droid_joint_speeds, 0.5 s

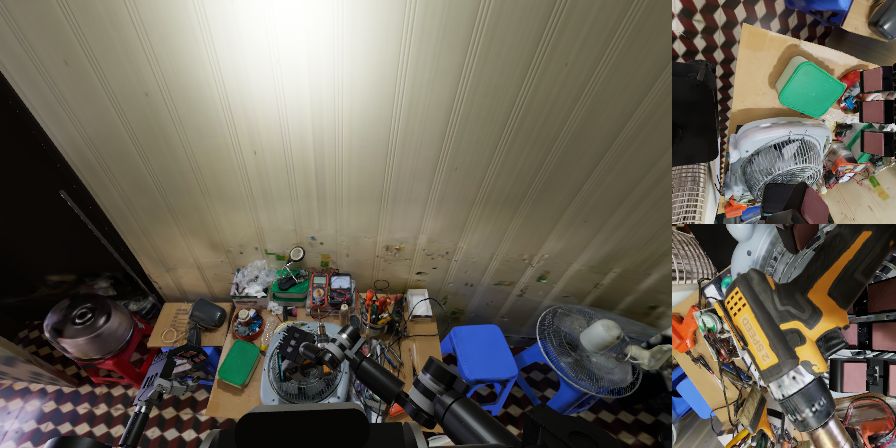R joints 147 -115 -143 -31 29 37 -20, 443 66 220, -37 38 -85, 87 -17 -46, 32, tips -35 81 174, -30 134 162, -29 153 136, -20 159 98. L joints 104 56 87 89 6 11 102, 387 446 305, 46 -88 15, -68 -24 69, 84, tips -26 -96 159, -2 -183 189, -7 -206 164, -9 -224 134. Camera -48 -41 1521, 69 -2 -73, -4 -100 -1

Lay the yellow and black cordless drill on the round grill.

[0.01, 0.00, 0.00, 0.05, 0.09, -0.04, -0.07, 0.74, 0.000, 0.000, 0.000, 0.000, 0.000, 0.000, 0.000, 0.000, 0.000, 0.000, 0.000, 0.000, 0.00, 0.00, 0.00, 0.00, 0.00, 0.00, 0.00, 0.32, 0.000, 0.000, 0.000, 0.000, 0.000, 0.000, 0.000, 0.000, 0.000, 0.000, 0.000, 0.000]
